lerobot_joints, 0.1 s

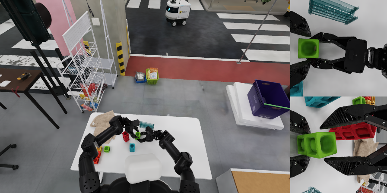R joints -49 -12 60 -48 -20 6 46, 544 76 19, 15 79 -59, 98 -18 1, 44. L joints -66 32 -75 -70 16 26 -63, 544 81 78, -2 -50 -87, -100 4 0, 55. Camera -74 -26 1335, 66 4 -75, 8 -100 1
{"right_j1.pos": -49.0, "right_j2.pos": -11.9, "right_j3.pos": 60.4, "right_j4.pos": -47.6, "right_j5.pos": -19.6, "right_j6.pos": 5.6, "right_j7.pos": 46.3, "right_grip.pos": 49, "left_j1.pos": -66.1, "left_j2.pos": 31.8, "left_j3.pos": -74.8, "left_j4.pos": -70.1, "left_j5.pos": 15.6, "left_j6.pos": 25.9, "left_j7.pos": -62.8, "left_grip.pos": 60}

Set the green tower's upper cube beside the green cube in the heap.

{"right_j1.pos": -49.0, "right_j2.pos": -11.9, "right_j3.pos": 60.4, "right_j4.pos": -47.6, "right_j5.pos": -19.6, "right_j6.pos": 5.6, "right_j7.pos": 46.3, "right_grip.pos": 41, "left_j1.pos": -66.1, "left_j2.pos": 31.7, "left_j3.pos": -74.7, "left_j4.pos": -69.9, "left_j5.pos": 15.7, "left_j6.pos": 25.9, "left_j7.pos": -62.9, "left_grip.pos": 38}
